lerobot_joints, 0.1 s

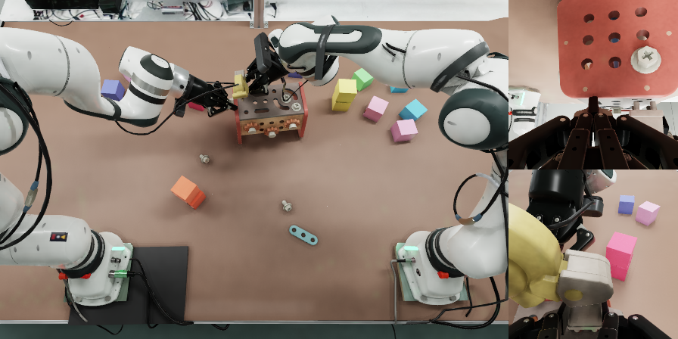R joints 22 36 23 -95 53 147 -99, 517 65 189, -8 74 -67, 99 11 0, 38. L joints -1 18 -31 -127 -77 141 -52, 453 98 172, -7 -81 -59, 100 -7 -2, 1. Camera -87 27 1040, 35 0 -94, 0 -100 0
{"right_j1.pos": 21.8, "right_j2.pos": 36.5, "right_j3.pos": 23.3, "right_j4.pos": -95.3, "right_j5.pos": 52.7, "right_j6.pos": 147.1, "right_j7.pos": -99.4, "right_grip.pos": 43, "left_j1.pos": -1.5, "left_j2.pos": 18.3, "left_j3.pos": -31.4, "left_j4.pos": -126.8, "left_j5.pos": -76.5, "left_j6.pos": 140.8, "left_j7.pos": -51.9, "left_grip.pos": 1}

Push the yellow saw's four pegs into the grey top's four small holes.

{"right_j1.pos": 21.8, "right_j2.pos": 36.5, "right_j3.pos": 23.3, "right_j4.pos": -95.3, "right_j5.pos": 52.7, "right_j6.pos": 147.1, "right_j7.pos": -99.4, "right_grip.pos": 0, "left_j1.pos": -1.8, "left_j2.pos": 20.8, "left_j3.pos": -31.3, "left_j4.pos": -125.4, "left_j5.pos": -78.0, "left_j6.pos": 141.9, "left_j7.pos": -49.3, "left_grip.pos": 0}
